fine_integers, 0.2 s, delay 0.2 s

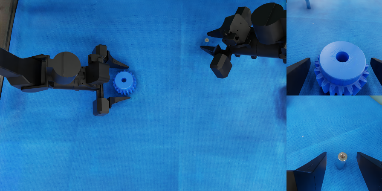R 138 -189 48, 37 69 -62, 89 -46 1, 42. L 26 44 23, 6 -88 -47, -100 -7 0, 86. Camera -144 -20 633, 21 2 -98, 0 -100 -2
13848,-18911,4823,-21271,-12990,-10316,4158,2578,4443,2269,16261,-15097,9756,8598

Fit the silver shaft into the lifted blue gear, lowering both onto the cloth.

13858,-18791,4764,-21254,-12995,-10316,3958,2542,4365,2186,16243,-15083,9769,8374
